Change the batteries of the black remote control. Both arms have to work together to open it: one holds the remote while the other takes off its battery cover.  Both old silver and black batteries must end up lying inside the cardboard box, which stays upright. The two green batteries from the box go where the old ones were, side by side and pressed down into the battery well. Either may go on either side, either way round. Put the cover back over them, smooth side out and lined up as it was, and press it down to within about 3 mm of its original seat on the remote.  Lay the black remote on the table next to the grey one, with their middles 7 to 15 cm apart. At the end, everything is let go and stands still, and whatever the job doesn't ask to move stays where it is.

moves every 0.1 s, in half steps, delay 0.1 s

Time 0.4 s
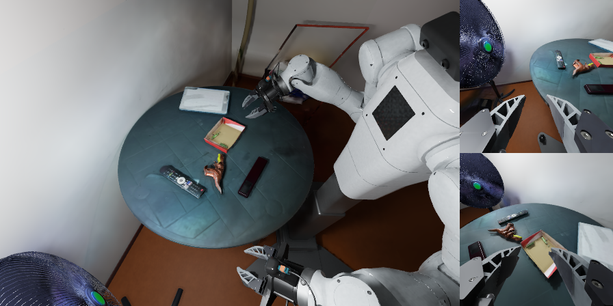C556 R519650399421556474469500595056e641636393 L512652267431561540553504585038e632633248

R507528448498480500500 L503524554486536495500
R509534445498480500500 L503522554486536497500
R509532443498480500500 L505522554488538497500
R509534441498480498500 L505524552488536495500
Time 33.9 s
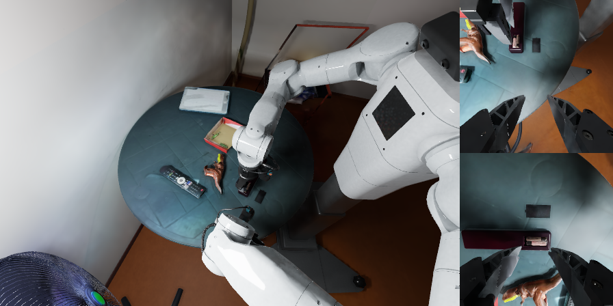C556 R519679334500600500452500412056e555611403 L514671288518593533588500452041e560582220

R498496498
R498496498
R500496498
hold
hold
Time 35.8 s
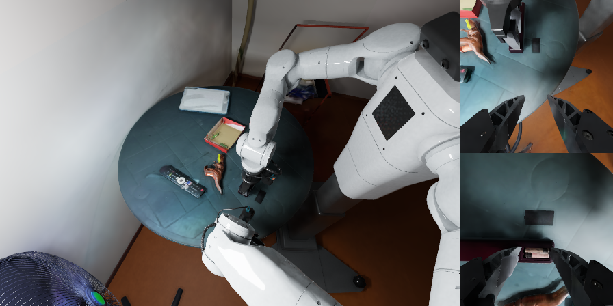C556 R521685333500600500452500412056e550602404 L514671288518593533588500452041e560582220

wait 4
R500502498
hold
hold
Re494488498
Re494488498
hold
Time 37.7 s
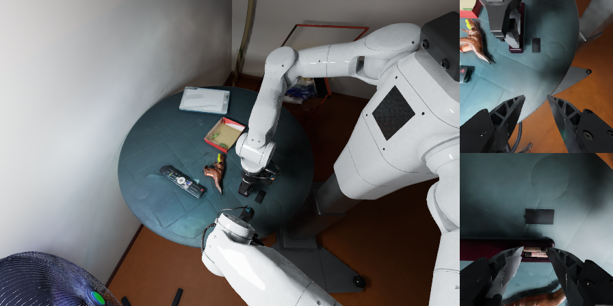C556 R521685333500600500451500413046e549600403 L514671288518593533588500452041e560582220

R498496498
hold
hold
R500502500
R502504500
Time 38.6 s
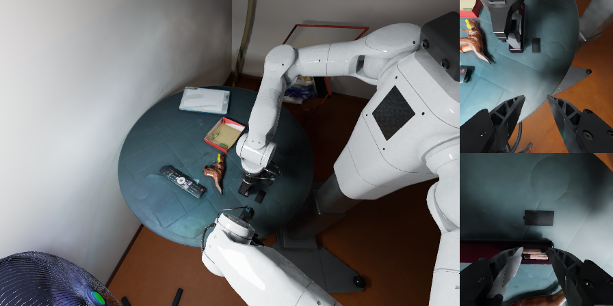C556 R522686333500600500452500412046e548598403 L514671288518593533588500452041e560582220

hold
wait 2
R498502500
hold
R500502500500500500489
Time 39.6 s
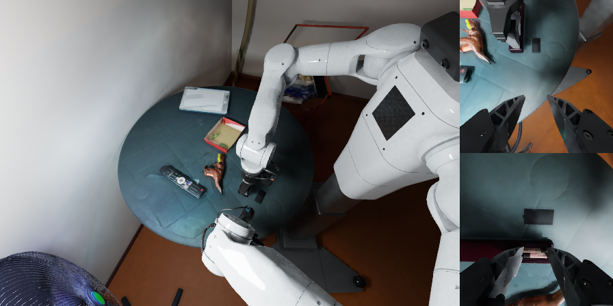C556 R521686333500600500452500412044e547597403 L514671288518593533588500452041e560582220

R502494502
R500488502
R500480502e492474500
R498476500e490468500
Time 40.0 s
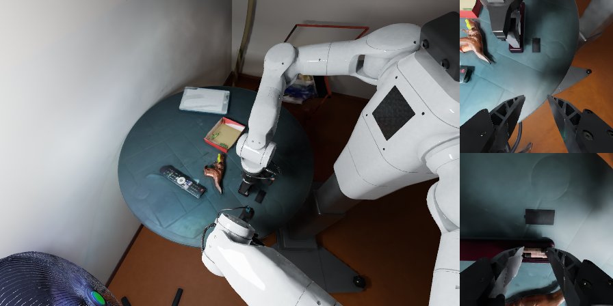C556 R522684333501600500451500413044e547596403 L514671288518593533588500452041e560582220

R494474500
R496474498
R500482500
R498490500
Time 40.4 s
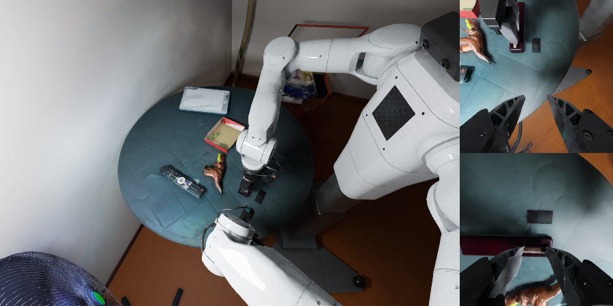C556 R521680333500600500452500412044e546592403 L514671288518593533588500452041e560582220

R500496500
hold
hold
R500496498
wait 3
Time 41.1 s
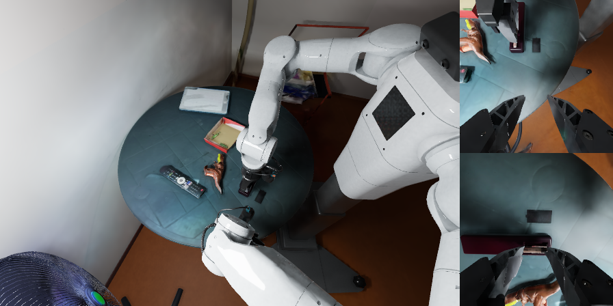C556 R521680333500600500452500412044e546592405 L514671288518593533588500452041e560582220

hold
R491490518500514500490
R484480537500528500490
R476476549500536500490
R478476551500538500490
R477478553500538500490e514474535
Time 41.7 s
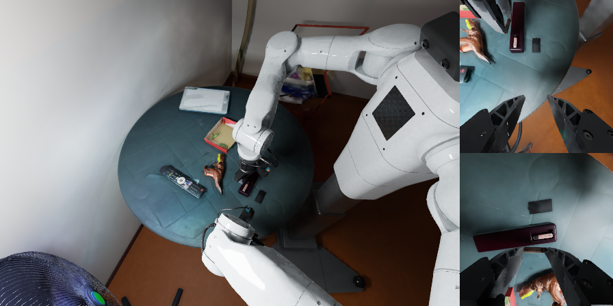C556 R518676342500600500432500427044e548590410 L514671288518593533588500452041e560582220

R476478551500538500490e514474531
R473480555502538502490
R477486553500538502490
R477488553500540502490
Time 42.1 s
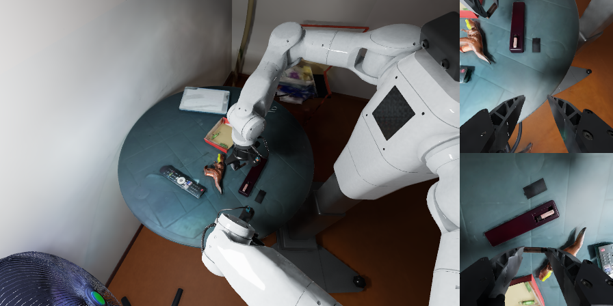C556 R513672353501600500414501449044e552586417 L514671288518593533588500452041e560582220

R477490553500540500490
R475494553500538500490
R475498553500538500490
R479502553500540500490
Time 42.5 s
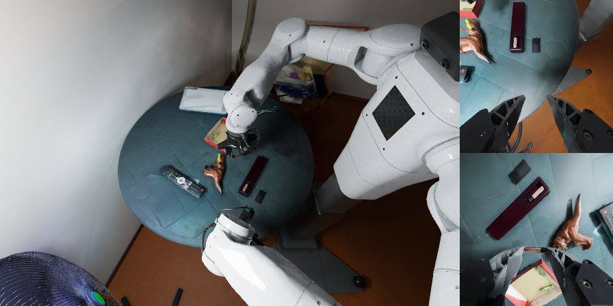C556 R508669363500600500403500475044e555586422 L514671288518593533588500452041e560582220

R479504553500540500490e515494519
R479508553500540500490e515496517
R475508557502540502490
R475510555500540502490
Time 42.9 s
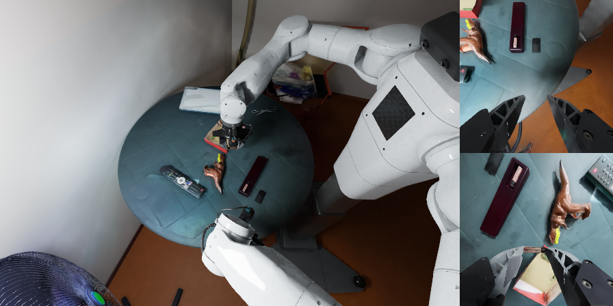C556 R504670374500600500400500504044e558586425 L514671288518593533588500452041e560582220

R479514553500540500490
R481518555500540500490
R479520555500538500490
R481524555500538498490
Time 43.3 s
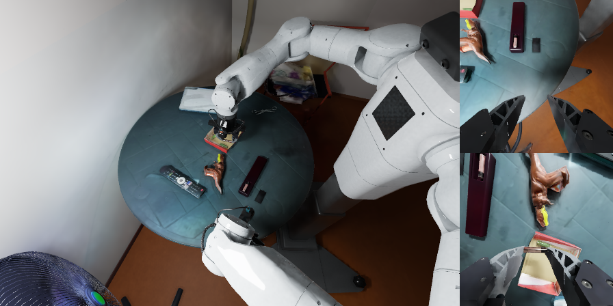C556 R499673384500600500405500532044e561588427 L514671288518593533588500452041e560582220

R481524555500540500490
R486522543502532500490
R492518532500522498490
R495510514500510498490
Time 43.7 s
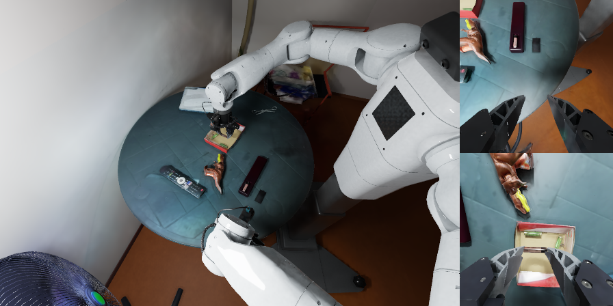C556 R496676393500600499415500553044e562591428 L514671288518593533588500452041e560582220

R498506504
R500504498
hold
hold
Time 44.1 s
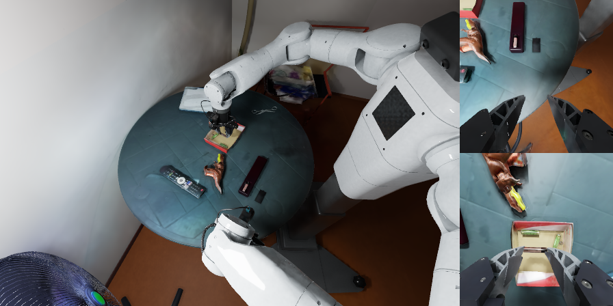C556 R496676394500600500416500554044e562592427 L514671288518593533588500452041e560582220

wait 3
R506522498500496500490
R510538498500494500490
R510530498
R506524498500496500490
R502524496
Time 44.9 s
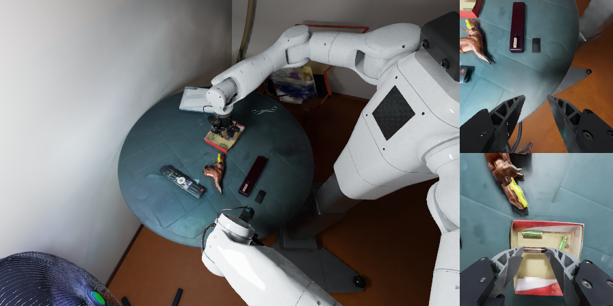C556 R497682393500600500414500551044e563594427 L514671288518593533588500452041e560582220

R504524496500496500490
R502514498
R500512500
R500512500
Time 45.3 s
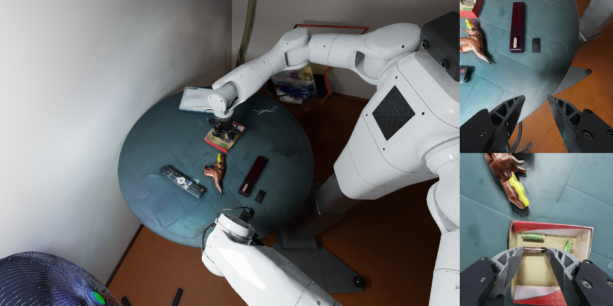C556 R498686393500600500413500549044e563596426 L514671288518593533588500452041e560582220

R502512498
R500506498498500500514
R498502498498500500511
R500502500500500500506
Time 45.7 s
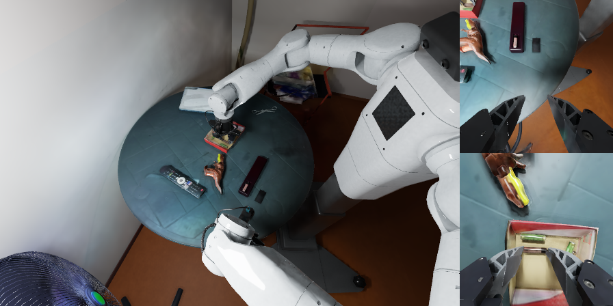C556 R498688393500600500413500549053e563596426 L514671288518593533588500452041e560582220

hold
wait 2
R500504498
R500508498
R500510498
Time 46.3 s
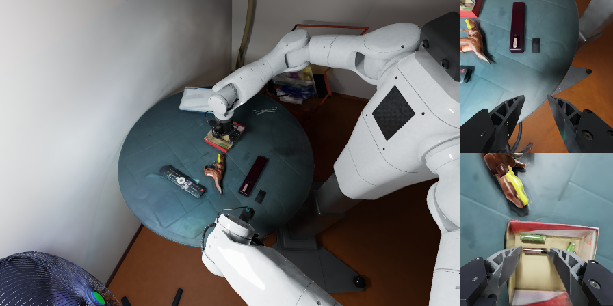C556 R498688393500600500413500549053e563597425 L514671288518593533588500452041e560582220

R500510500
R500506500
Re496492500
Re496492500
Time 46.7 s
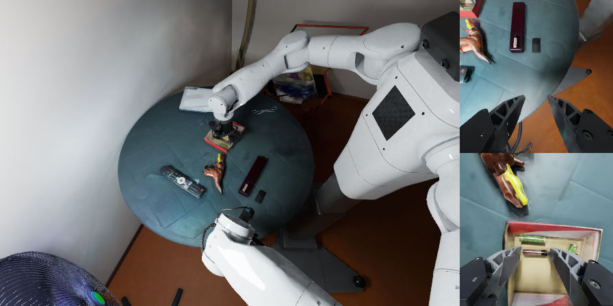C556 R497689393500600499413500550053e563597425 L514671288518593533588500452041e560582220

hold
hold
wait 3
R502486502
R502470502
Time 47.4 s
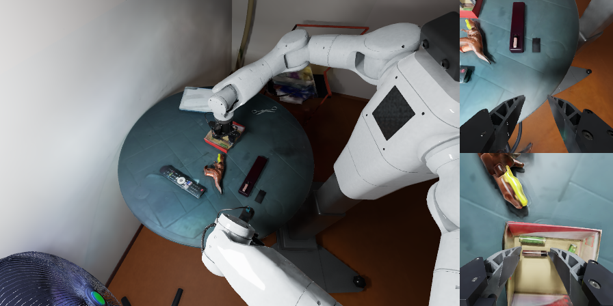C556 R498689393500600500413501549053e562596425 L514671288518593533588500452041e560582220

R493464488
R485466475
R487480471
R489490475
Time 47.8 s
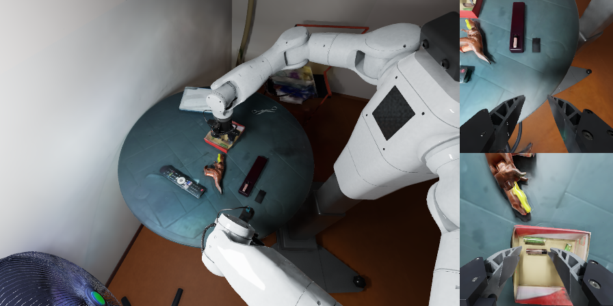C556 R496683389500600500413500549053e561594425 L514671288518593533588500452041e560582220

R495496486
R498496496
R498496502
R498496502
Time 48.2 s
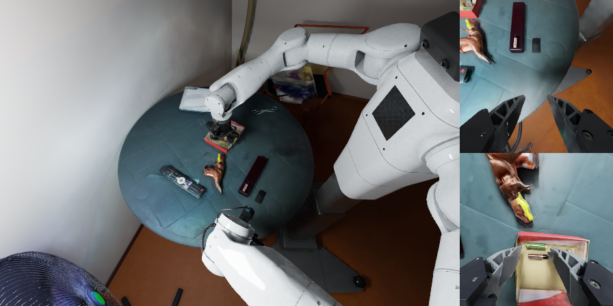C556 R496683387500600500413500549053e560594424 L514671288518593533588500452041e560582220

hold
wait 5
R500508502500504500500
R500514502500506500500
R500516502500508500500
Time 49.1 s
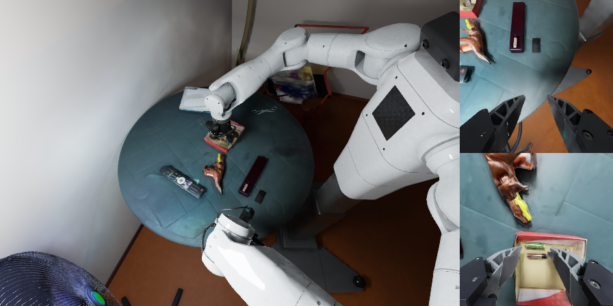C556 R495683388500600500414500551053e560594423 L514671288518593533588500452041e560582220

R502514498
R502512496
R502514496
R500514496
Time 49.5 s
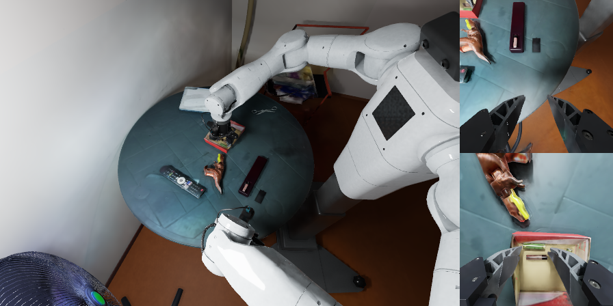C556 R496686388500600501415500553053e560596423 L514671288518593533588500452041e560582220

R500512496
R500508496
R500504496
R500502496
